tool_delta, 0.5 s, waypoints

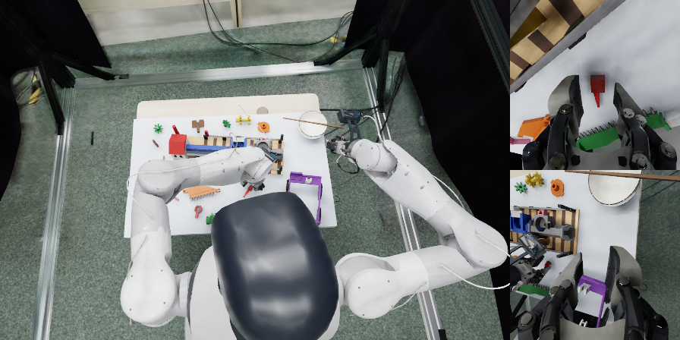R 262 1030 464, -33 78 54, 93 36 5, 27. L -6 1214 370, -2 100 1, 78 2 -62, 36. Camera 1235, 0 94 34, 100 0 0

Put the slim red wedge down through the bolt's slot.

R500500500500500500501 L500500507500500500501
